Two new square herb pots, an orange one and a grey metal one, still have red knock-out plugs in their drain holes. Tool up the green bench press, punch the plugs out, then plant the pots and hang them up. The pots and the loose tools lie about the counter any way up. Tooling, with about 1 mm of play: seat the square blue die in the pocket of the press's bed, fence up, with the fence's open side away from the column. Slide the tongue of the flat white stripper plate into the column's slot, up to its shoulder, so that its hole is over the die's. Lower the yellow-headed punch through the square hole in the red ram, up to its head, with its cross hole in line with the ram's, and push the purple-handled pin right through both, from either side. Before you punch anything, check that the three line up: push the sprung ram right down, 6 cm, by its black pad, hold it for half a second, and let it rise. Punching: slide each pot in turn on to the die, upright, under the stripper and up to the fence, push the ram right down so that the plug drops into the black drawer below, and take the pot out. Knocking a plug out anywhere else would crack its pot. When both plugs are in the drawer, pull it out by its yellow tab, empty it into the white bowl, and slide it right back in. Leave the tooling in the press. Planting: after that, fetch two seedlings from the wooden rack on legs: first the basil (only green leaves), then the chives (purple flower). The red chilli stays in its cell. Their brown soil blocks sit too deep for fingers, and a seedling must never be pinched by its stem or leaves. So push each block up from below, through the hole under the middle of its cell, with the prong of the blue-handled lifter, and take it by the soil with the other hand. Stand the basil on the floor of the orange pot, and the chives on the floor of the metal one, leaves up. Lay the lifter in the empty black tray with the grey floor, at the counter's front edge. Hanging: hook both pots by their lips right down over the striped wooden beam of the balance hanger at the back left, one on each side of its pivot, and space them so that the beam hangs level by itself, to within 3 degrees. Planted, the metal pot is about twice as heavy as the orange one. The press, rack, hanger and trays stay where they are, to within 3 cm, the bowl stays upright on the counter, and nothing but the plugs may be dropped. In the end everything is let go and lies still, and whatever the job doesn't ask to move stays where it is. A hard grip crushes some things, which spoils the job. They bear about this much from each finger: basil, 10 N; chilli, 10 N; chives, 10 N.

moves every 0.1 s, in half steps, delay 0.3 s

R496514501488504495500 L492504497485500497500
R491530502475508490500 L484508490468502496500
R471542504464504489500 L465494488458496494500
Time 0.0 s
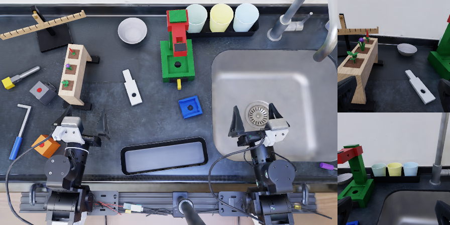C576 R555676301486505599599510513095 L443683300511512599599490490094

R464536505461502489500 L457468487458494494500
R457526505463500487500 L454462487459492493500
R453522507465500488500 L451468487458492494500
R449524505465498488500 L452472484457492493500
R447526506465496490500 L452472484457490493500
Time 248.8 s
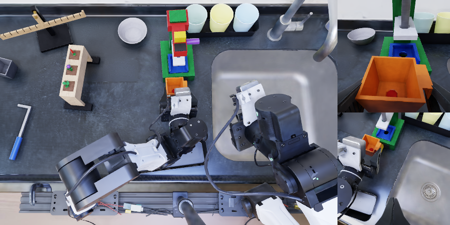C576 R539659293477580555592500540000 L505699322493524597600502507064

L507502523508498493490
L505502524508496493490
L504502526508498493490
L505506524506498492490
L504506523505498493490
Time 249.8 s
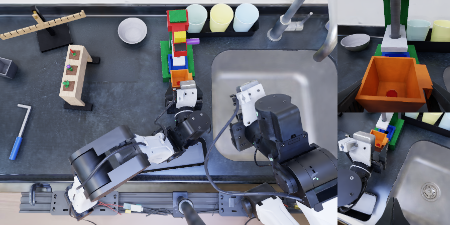C576 R539659293477580555592500540000 L508698328492520598600501508064

L501506507506498495490
L501504507505498496490
L501496504505500493490
L501488504505500493490
L501490502503500495490
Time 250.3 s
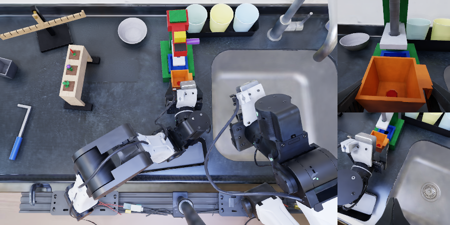C576 R539659293477580555592500540000 L508700328492520598600501508064

hold
hold
hold
hold
L502500496
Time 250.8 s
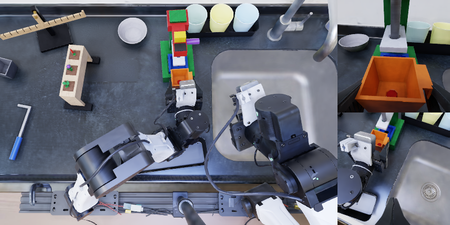C576 R539659293477580555592500540000 L508698329492518598600498508064

L503498495
L503500497
L500500500
hold
L498502501
hold
L500502503
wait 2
L503504503
L503504503
L501504504
L500506503
L498508504
L498508504
L498508504
L498508504
L500508503
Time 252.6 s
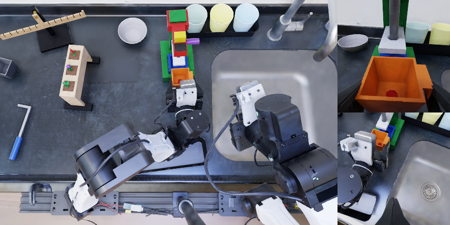C576 R539659293477580555592500540000 L509698329493518598600497508064

L500506503
L500502503
L501500504
L500500506
L498500504
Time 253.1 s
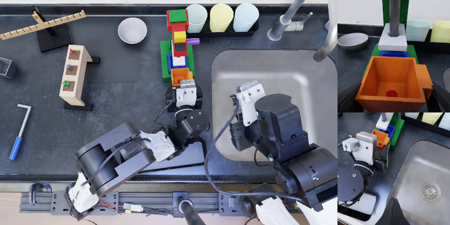C576 R539659293477580555592500540000 L509699329493518598600498508064

L500500503
L500498503
hold
L500498503
L501498504
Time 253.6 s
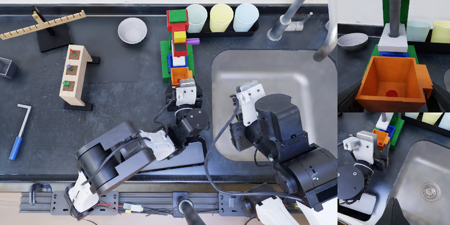C576 R539659293477580555592500540000 L508699330492518598600498508064

L501498504
L501498504
hold
L500500503
L500500503
L498500504
L498500504
hold
L500500503
L500500503
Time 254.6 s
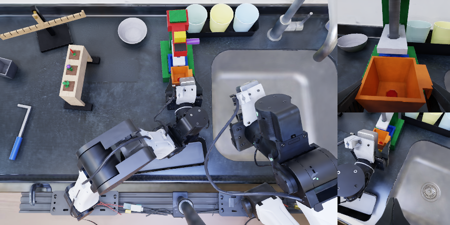C576 R539659293477580555592500540000 L508699331493518598600498508064

L501500504
hold
hold
L500500503
hold
hold
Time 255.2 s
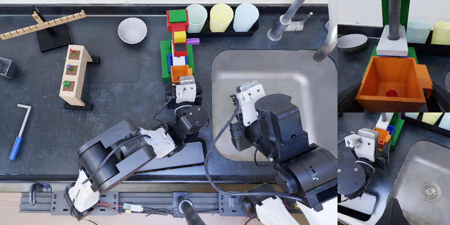C576 R539659293477580555592500540000 L508699332493518598600498508064

L500500503
hold
L500500503
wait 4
L502500509
L504500517500502500490
L503498524
L500498527502502499490
L498498528
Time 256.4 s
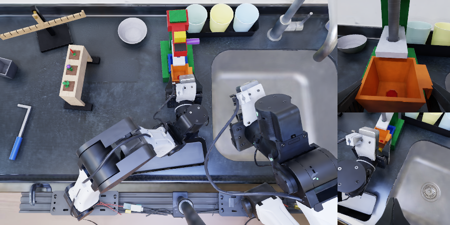C576 R539659293477580555592500540000 L509699333493518598600498508064

L498498528
L498498528501502502490
L500498527
L502498517
L502500514
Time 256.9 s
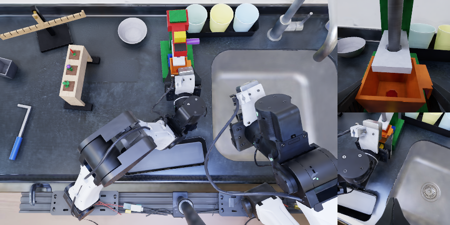C576 R539659293477580555592500540000 L507699339492518598600498508064

L501498513500500500490
L499498514
L497498515
L497502515
L499504514
